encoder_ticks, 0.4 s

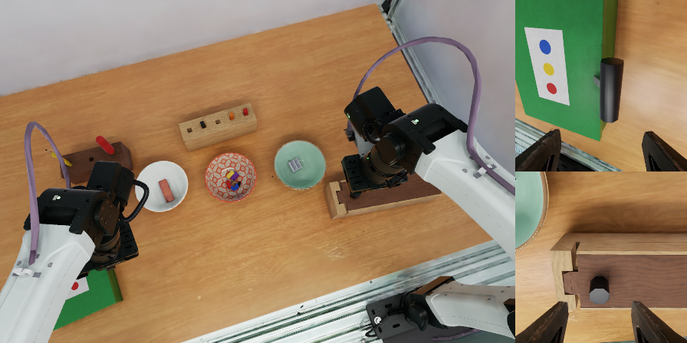R joints 11 89 71 -71 1 17, 269 -257 121, 2 -1 -100, -11 -99 1, 45. L joints -20 100 78 -80 -19 -31, 272 262 117, -6 37 -93, 13 -92 -38, 57. Camera 153 -3 759, 29 -9 -95, -29 -96 0
2175,3063,2856,1246,2061,2243,45,1816,3186,2941,1138,1834,1694,57

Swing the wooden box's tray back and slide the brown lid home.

2176,3060,2938,1137,2051,2244,46,1816,3186,2941,1138,1834,1694,56
